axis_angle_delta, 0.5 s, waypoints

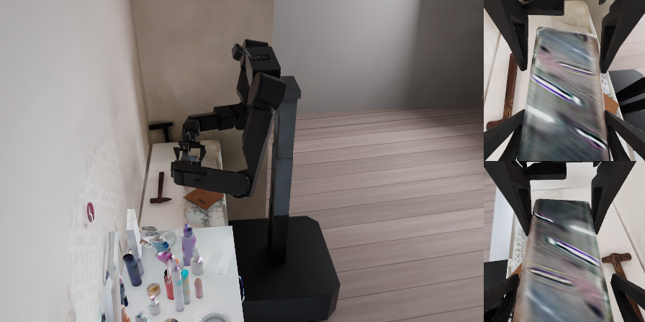R 439 30 182, 10 76 -64, 99 -13 0, 99. L 444 101 183, -8 -76 -65, -99 10 0, 81. Base. Camera 345 1659 1292, -8 -82 -56, -100 9 0

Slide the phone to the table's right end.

right position: -0.1 0.1 0.0; rotation: -0.05 -0.14 0.99 0.3; gripper: 6.0
left position: 0.1 0.1 0.0; rotation: 0.30 -0.59 0.75 0.2; gripper: 10.0
base: 0.0 0.0 0.0
